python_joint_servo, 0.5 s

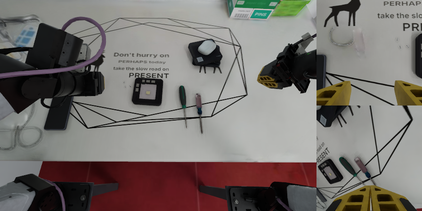R joints -8 88 76 -65 -24 31, 318 -284 167, 25 38 -89, -52 -72 -46, 0. L joints -23 76 56 -40 -12 -21, 311 214 140, 54 1 -84, 2 -100 1, 47. Camera 54 2 555, 41 1 -91, 2 -100 0
right.servo_j([-0.137, 1.534, 1.327, -1.142, -0.426, 0.535])
right.gripper.move(0.000)
left.servo_j([-0.403, 1.325, 0.984, -0.705, -0.215, -0.374])
left.gripper.move(0.047)

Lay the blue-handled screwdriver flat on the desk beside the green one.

left.servo_j([-0.387, 1.334, 0.982, -0.720, -0.207, -0.340])
left.gripper.move(0.048)
